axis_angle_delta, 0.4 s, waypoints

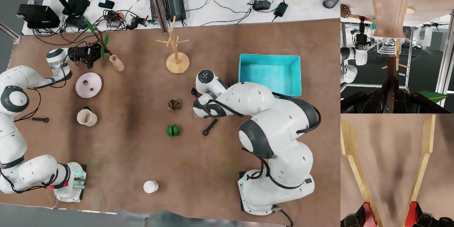R 469 -253 35, 8 2 -100, -35 -94 -4, 75. L 715 319 206, 4 -100 9, 100 3 -6, 14. Camera 31 -244 1247, 27 15 -95, 4 -99 -14

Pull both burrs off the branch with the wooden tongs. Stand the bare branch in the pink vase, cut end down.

right position: 0.0 0.0 -0.1; rotation: -0.47 0.82 -0.31 0.1; gripper: 7.4
left position: 0.0 0.0 0.0; rotation: -0.16 0.56 -0.81 0.9; gripper: 0.0
